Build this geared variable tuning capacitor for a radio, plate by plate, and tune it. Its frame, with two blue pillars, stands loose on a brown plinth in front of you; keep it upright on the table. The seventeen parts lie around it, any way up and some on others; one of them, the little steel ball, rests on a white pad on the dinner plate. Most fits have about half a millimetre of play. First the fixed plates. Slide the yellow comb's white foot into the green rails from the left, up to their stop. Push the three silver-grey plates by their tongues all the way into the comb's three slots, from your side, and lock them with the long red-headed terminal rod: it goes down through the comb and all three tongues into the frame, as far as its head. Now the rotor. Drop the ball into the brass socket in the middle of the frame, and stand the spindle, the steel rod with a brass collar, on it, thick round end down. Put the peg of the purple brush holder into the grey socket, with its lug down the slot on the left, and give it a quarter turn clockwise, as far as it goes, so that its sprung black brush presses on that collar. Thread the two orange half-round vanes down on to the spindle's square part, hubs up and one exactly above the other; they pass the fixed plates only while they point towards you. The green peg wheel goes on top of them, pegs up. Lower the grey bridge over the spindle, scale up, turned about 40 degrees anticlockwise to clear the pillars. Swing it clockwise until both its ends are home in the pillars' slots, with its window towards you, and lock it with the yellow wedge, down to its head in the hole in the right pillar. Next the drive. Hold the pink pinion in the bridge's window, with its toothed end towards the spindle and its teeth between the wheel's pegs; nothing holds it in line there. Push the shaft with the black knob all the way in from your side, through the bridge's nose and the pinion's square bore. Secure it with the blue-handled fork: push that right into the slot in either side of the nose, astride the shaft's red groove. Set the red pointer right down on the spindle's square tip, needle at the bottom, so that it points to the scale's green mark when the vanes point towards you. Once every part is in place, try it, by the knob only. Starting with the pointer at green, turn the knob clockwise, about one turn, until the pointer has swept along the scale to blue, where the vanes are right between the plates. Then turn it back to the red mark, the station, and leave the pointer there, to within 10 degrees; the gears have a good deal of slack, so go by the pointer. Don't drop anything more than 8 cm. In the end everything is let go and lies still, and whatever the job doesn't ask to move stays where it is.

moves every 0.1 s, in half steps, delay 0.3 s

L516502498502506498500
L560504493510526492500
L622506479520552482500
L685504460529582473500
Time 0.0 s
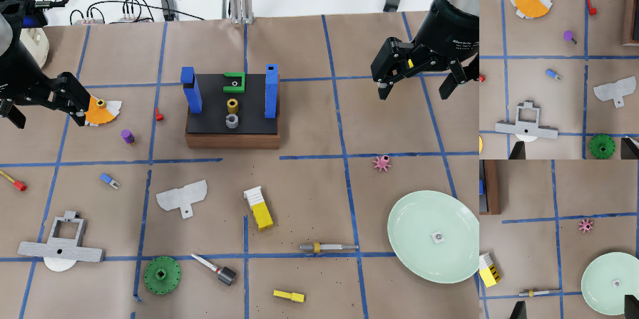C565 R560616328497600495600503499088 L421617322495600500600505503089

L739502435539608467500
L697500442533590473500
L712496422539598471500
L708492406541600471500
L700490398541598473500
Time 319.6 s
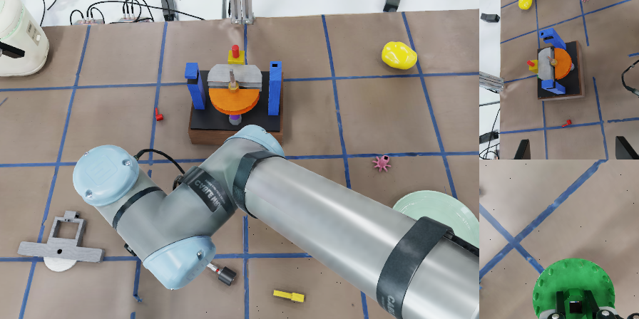C565 R455674293500600500562500578022 L430578336541586530493535407081

R559408635500462500490
R561404641500462500490
R563402643500460500490
R563404645500460500490
R563404645500460500490
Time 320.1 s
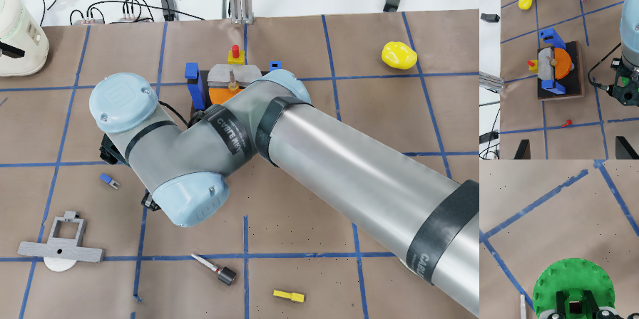C565 R463661311500600500547500588022 L430578336541586530493535407081

R548428609500468500490
R548428609500468500490
R550426613500468500490
R553420621500466500490
R557416629498464500490
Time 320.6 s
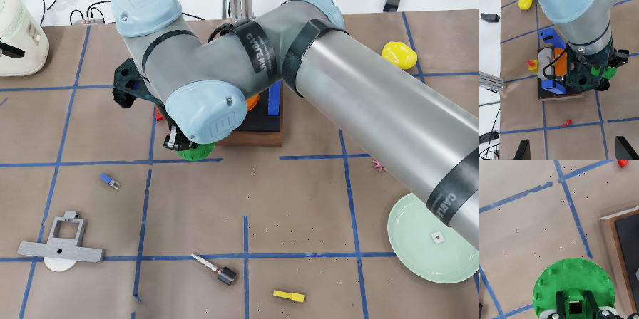C565 R471647332500600500528500596022 L430578336541586530493535407081

R548430609498470500490
R540444589498476500490
R527466557500484500490
R517480536500490500490
R510492518
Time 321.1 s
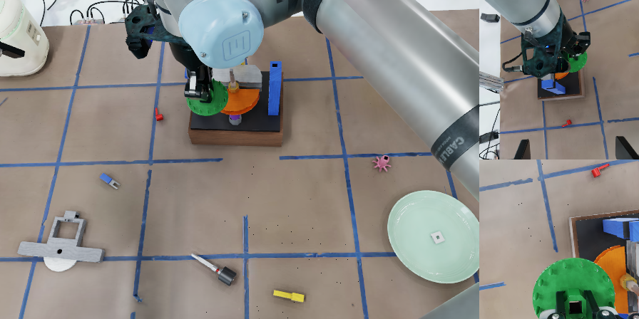C565 R479635349500600500511500599022 L430578336541586530493535407081

R506498510
R504502506
R502504504
R502504502
hold
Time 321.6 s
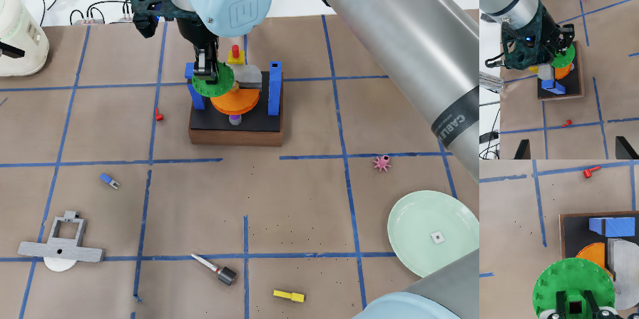C565 R481631354500600500506500600022 L430578336541586530493535407081

hold
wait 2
R513520534
R540560599
R555580633
R548570617
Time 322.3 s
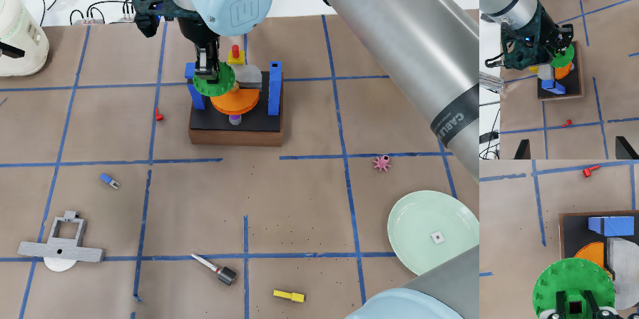C565 R482631355500600500506500600022 L430578336541586530493535407081

R536550583
R521528548
R511514524
R504506512
R500500506
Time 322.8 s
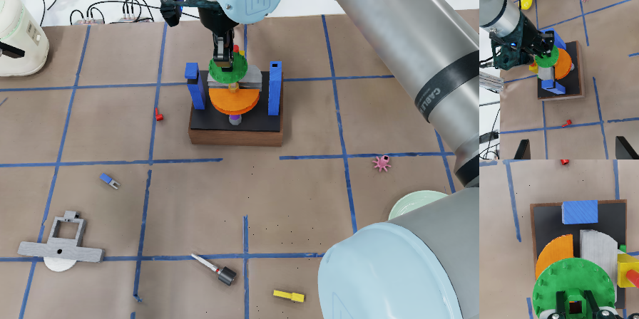C565 R488640369500600500506500600022 L430578336541586530493535407081

hold
R498496498
R498496496
R498498494
R498498494
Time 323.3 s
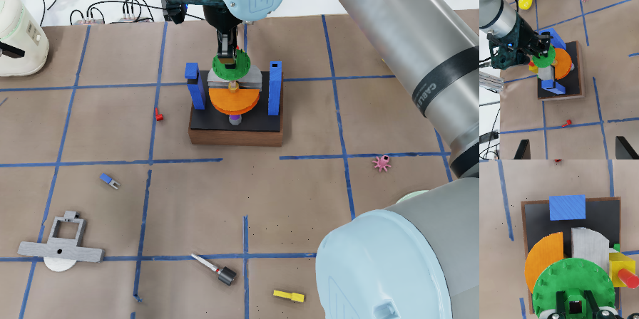C565 R489642372500600500506500600022 L430578336541586530493535407081

R498498494
R498498496
hold
hold
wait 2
R500504498500504500490
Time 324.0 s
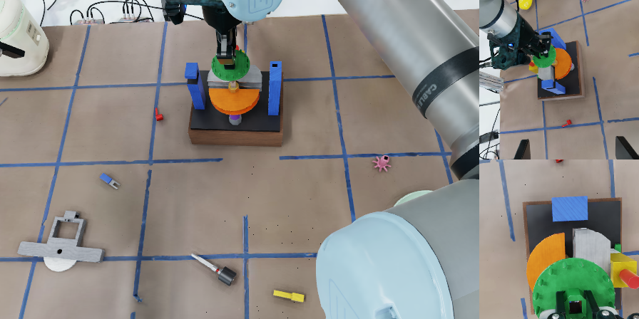C565 R488642371500600500506500600022 L430578336541586530493535407081

R498510494500506500490
R498516494500506500490
R498522496
R498526498
R500530498
R500524500
R500526500
R500526500
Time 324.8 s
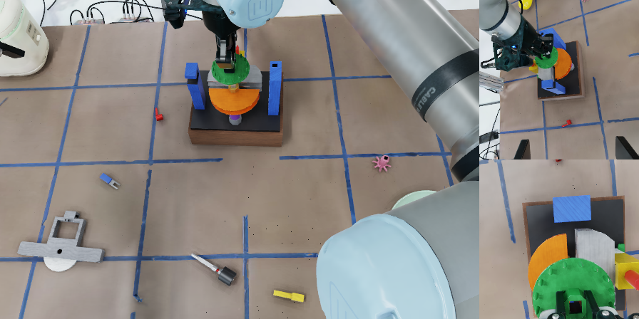C565 R488644371500600500508500600022 L430578336541586530493535407081

R500520500
R500522502
R500524502
R500522502
R502524502
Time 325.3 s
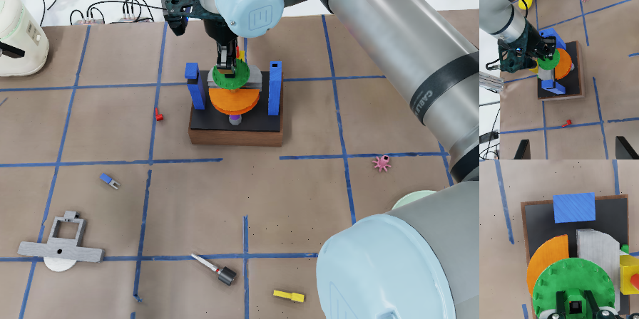C565 R488648370500600500508500600022 L430578336541586530493535407081

R502526500
R502526500
R502522502
R502522502
R502522502
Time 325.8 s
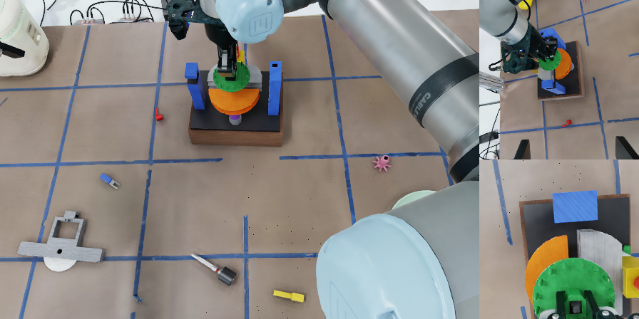C565 R488650370500600500508500600022 L430578336541586530493535407081

R502522502
R502520502
R502518502
R502518502
R502516502
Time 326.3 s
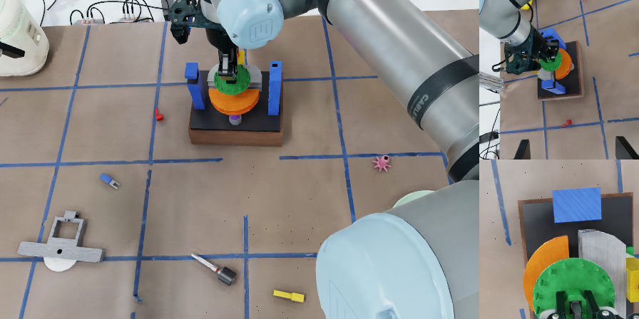C565 R489653370500600500508500600022 L430578336541586530493535407081

R502516502
R502516502
R502514502
R502516502
R502516500
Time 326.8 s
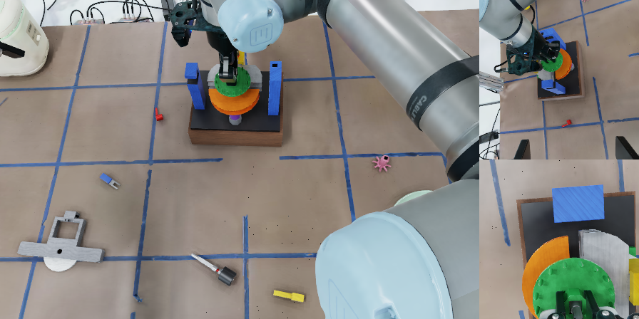C565 R489654370500600500508500600022 L430578336541586530493535407081

R502514502
R502514502
R502514502
R502514502
R502514502
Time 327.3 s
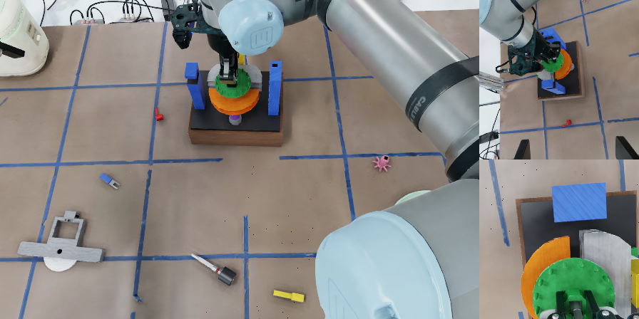C565 R489656370500600500508500600022 L430578336541586530493535407081

R502512502
R502510502
R502510502
R502508502
R500506502
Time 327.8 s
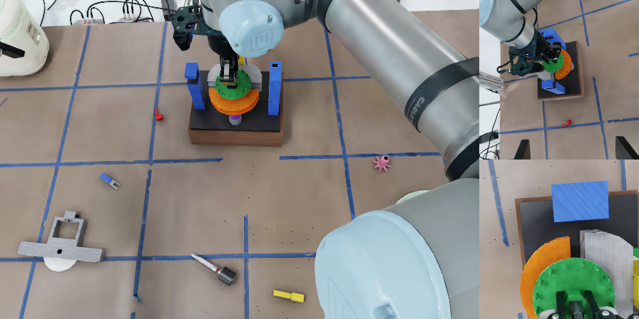C565 R489657370500600500508500600022 L430578336541586530493535407081

R500504502
hold
hold
hold
hold
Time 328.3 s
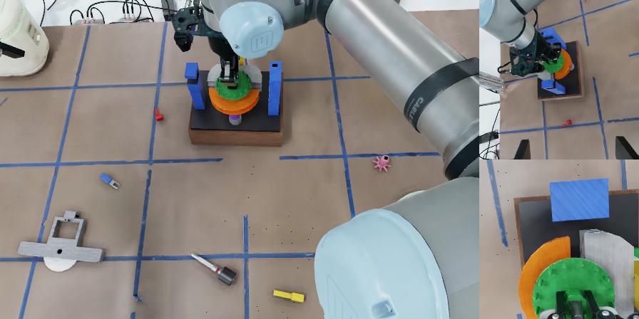C565 R489658371500600500508500600022 L430578336541586530493535407081

R500502498498500500514
R500502498498500500509
R500500498498500500509
R500500498500500500509
R500494498500500500508
R500484500
R500464500
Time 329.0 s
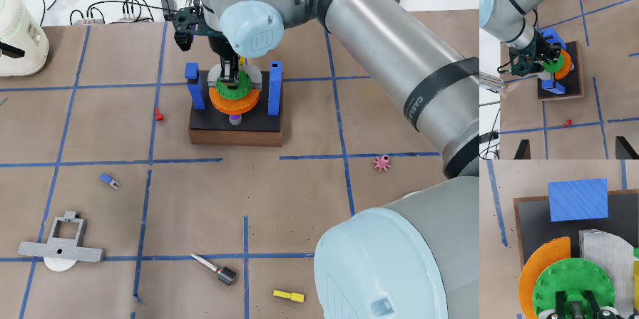C565 R489658371500600500508500600028 L430578336541586530493535407081

R500444500
R498420498
R496404496
R478394476502502512500
R459390459504502522500
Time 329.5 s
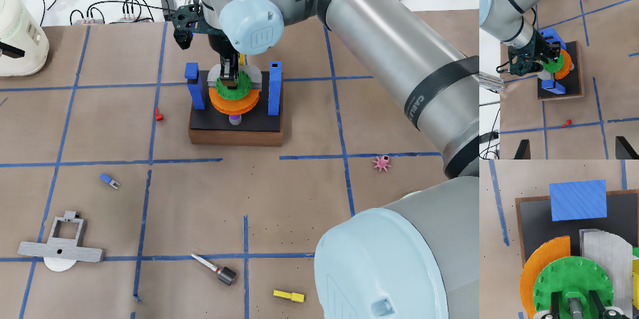C565 R489655371500600499508501600031 L430578336541586530493535407081

R435392433507502534500
R416394416507502544500
R418410418507502542500
R426424426507502538500
R449446447505502526500
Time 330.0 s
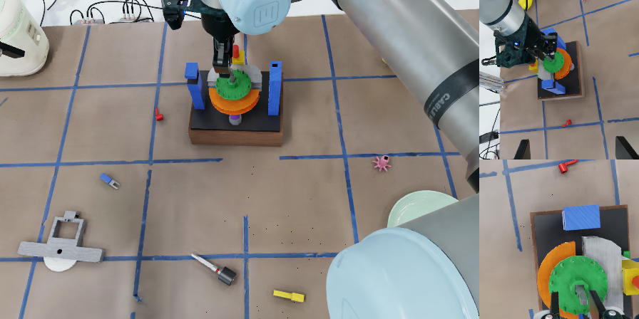C565 R485641367492600501509500600031 L430578336541586530493535407081

R467464465504500516500
R482478480502500508500
R490486488
R494490494
R496492496
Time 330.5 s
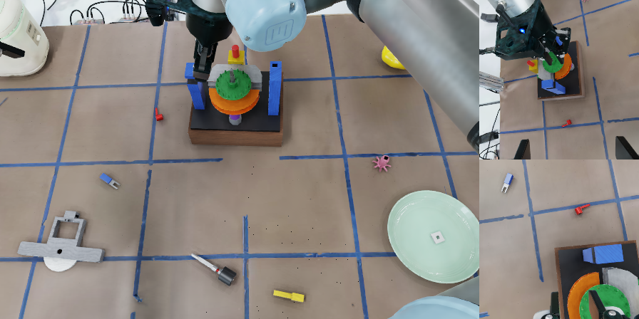C565 R476631357475597504510499599031 L430578336541586530493535407081

R498494498
R500496498
hold
hold
hold
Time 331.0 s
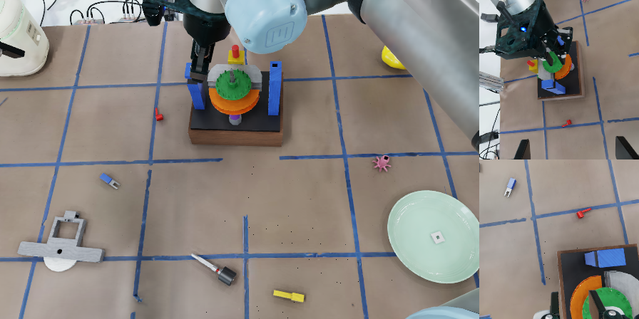C565 R475630356474597504510499599031 L430578336541586530493535407081

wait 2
R478518490
R415558456
R328618402
R340612405
R277660343
R327626372
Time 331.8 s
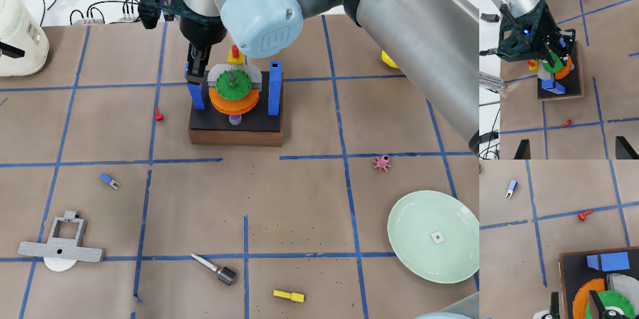C565 R471632354474597504510498599031 L430578336541586530493535407081

R280668303
R333632339
R377600377
R352630319
R389602356
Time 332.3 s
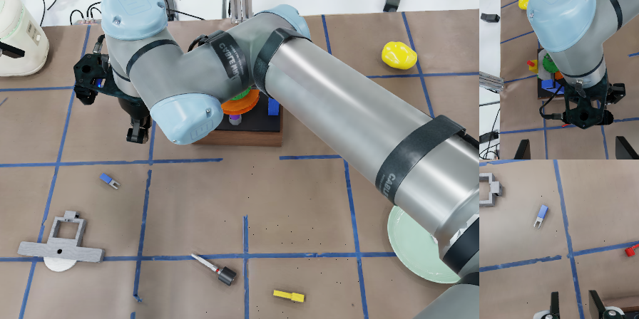C565 R442652334474597504510498599031 L430578336541586530493535407081

R358636289
R392608332
R390618304
R412602328
R437576371
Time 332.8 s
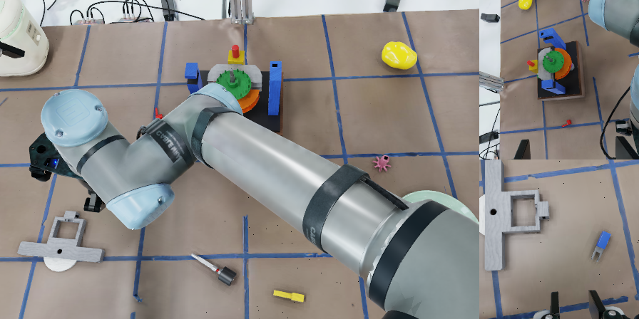C565 R421670309474597504510498599031 L430578336541586530493535407081

R460550415
R479530452
R489516476
R496510488
R498506496
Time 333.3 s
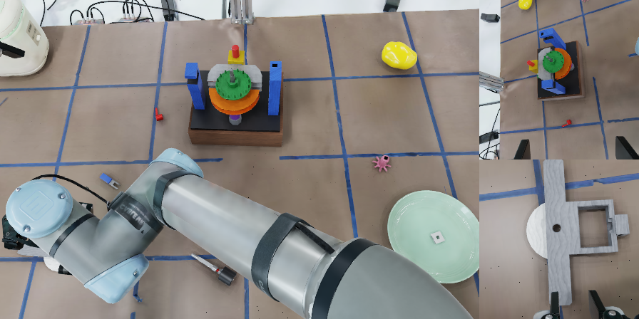C565 R409683287474597504510498599031 L430578336541586530493535407081

hold
hold
R502498504
R502498504
R502496504
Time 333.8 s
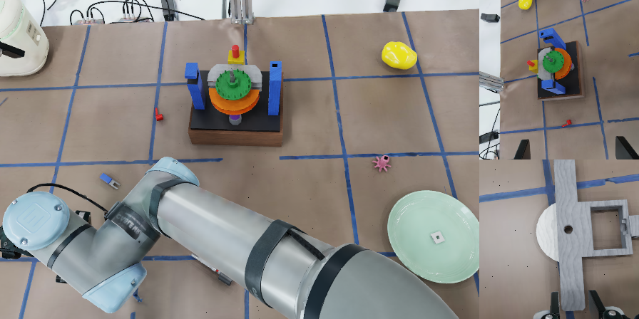C565 R408685284474597504510499599031 L430578336541586530493535407081

R502496504
R502496504
R500496502
hold
R498496500
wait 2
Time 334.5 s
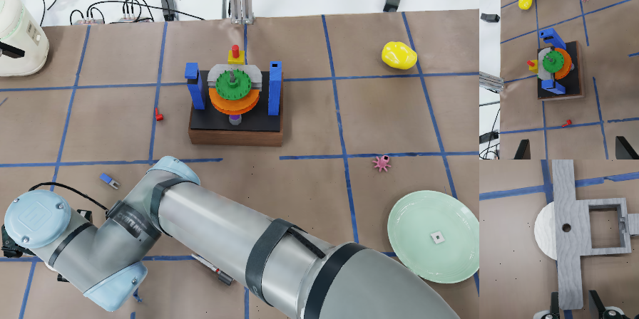C565 R408685285475597504510499599031 L430578336541586530493535407081

hold
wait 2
R496512500500500500512
R494520500500500502512
R492528500500500502512
R492534498500500500512
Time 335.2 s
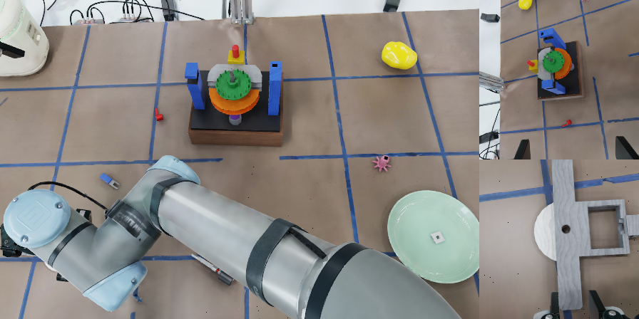C565 R408684285474597504510499599031 L430578336541586530493535407081

R494536498500500500505
R494534498
R494532498
R494530498
R496524500
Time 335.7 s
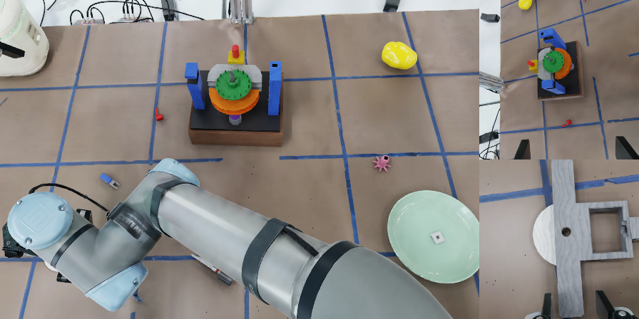C565 R407687285473596504510498599043 L430578336541586530493535407081

R496522500
R496520500
R496520500
R498520500
R498518500
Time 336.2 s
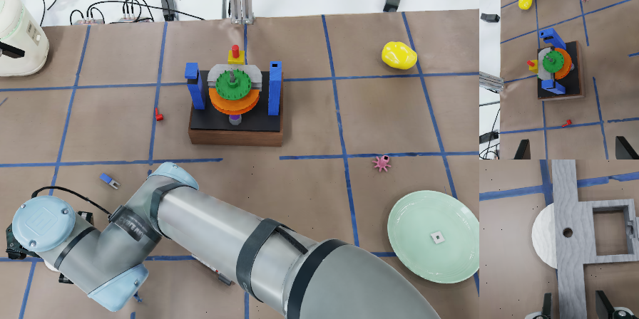C565 R406690285473596504510498599043 L430578336541586530493535407081

R498518500
R498516500
R498516500
R498514500
R498514498
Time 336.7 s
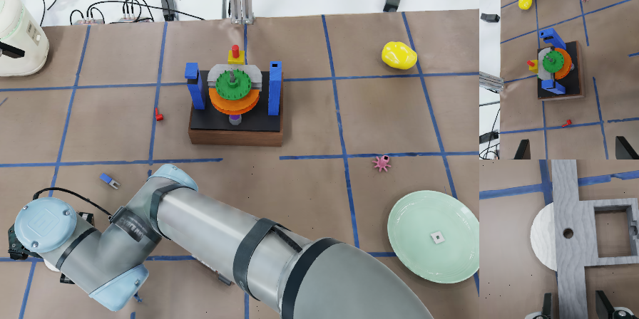C565 R405692285473596504510498599043 L430578336541586530493535407081

R498514498
R498514498
R500514500
R500514500
R500514500
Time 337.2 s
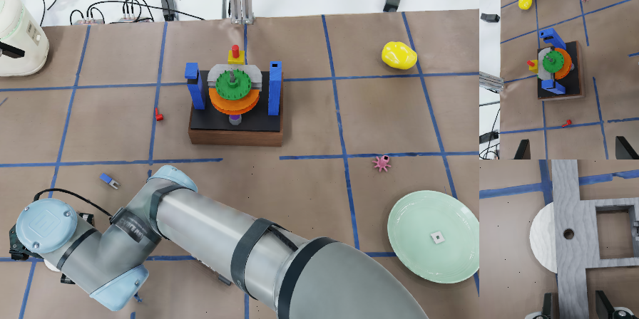C565 R405694285473596504510498599043 L430578336541586530493535407081

R498514500
R498514500
R498512500
R500510500
R500508500
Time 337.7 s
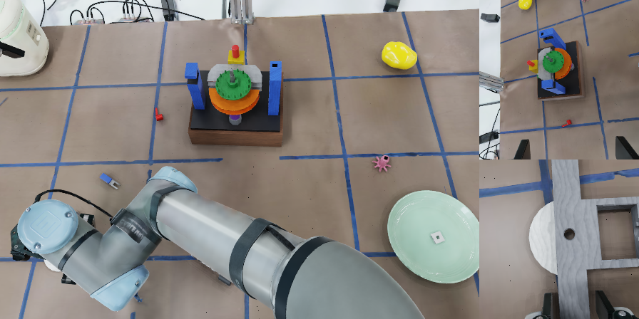C565 R405695285473596504510498599043 L430578336541586530493535407081

R500506498
R502506498
R500504498
hold
hold
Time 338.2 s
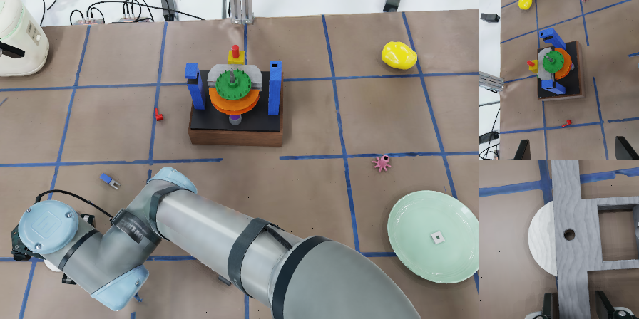C565 R404696285473596504510498599043 L430578336541586530493535407081

hold
hold
hold
R502498500500500500472
R502498500500500500472
R502498500500500500472
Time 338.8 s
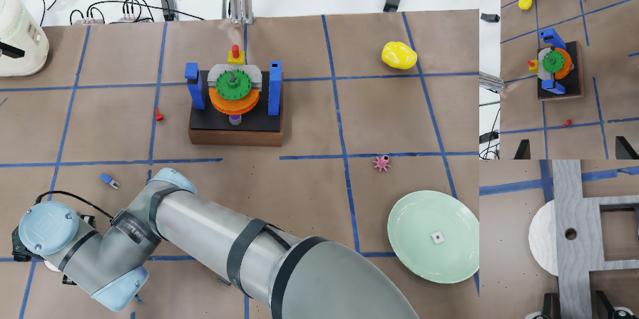C565 R404696285474596504510498599043 L430578336541586530493535407081

R500498502
R500498502500500500482
R500498502500500500487
R500498502500500500487
R500498502500500500487
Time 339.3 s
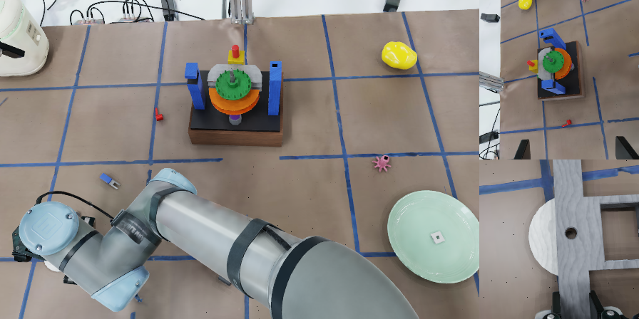C565 R404697285474596504510498599028 L430578336541586530493535407081

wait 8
R500490500
R500478500
R506450502502498502490
R510426504504498504490
R534412515516492510490
R559408525526486515490
R581408536536480521490
R597410544543476525490
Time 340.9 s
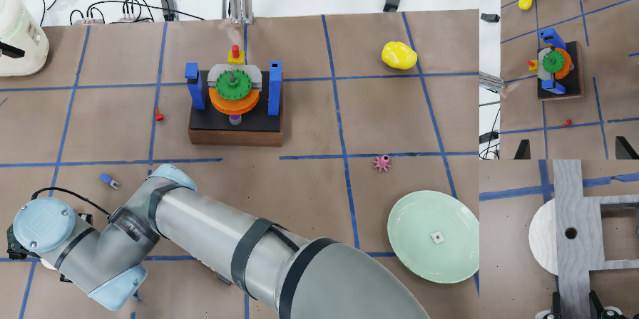C565 R405691286473596505510498600028 L430578336541586530493535407081

R607412546547472527490
R611414548549472529490
R615414548551470529490
R615414548553470531490
R615414548553470531490
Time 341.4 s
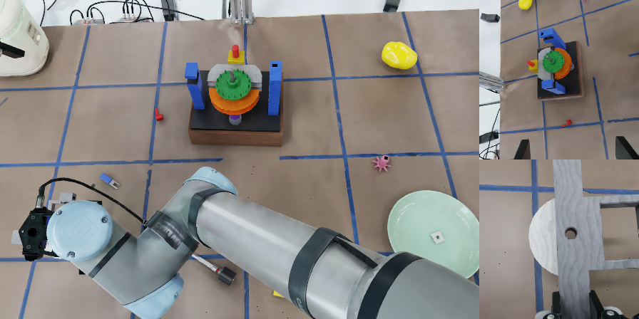C565 R416677291461590518501480598028 L430578336541586530493535407081

R615414548553470531490
R615414548553470531490
R617414548553472531490
R617414546553472531490
R617414546553472529490
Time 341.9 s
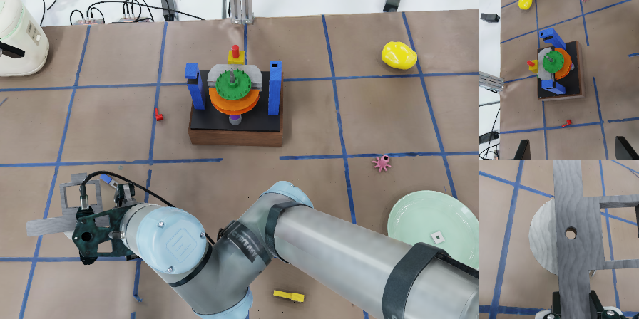C565 R433664299443575533491454588028 L430578336541586530493535407081

R617414546553470529490
R615412546553470529490
R615412546553470531490
R615412544551470531490
R615414544551472531490
